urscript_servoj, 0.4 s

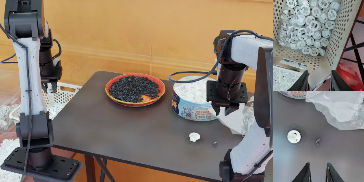R joints 19 64 50 -56 3 8, 228 -191 134, 33 6 -94, 17 -98 0, 21. L joints 27 116 77 -40 1 10, 365 441 16, 17 6 -98, 29 -96 -1, 29. Camera -563 -185 648, 82 25 -51, 29 -96 0
servoj([0.3310, 1.1223, 0.8686, -0.9803, 0.0483, 0.1436]) # right
rq_move(199) # right
servoj([0.4701, 2.0330, 1.3391, -0.6990, 0.0209, 0.1719]) # left
rq_move(180) # left

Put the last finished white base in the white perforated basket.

rq_move(197) # right
servoj([0.5186, 2.1857, 1.3758, -0.5590, 0.0535, 0.2543]) # left
rq_move(250) # left
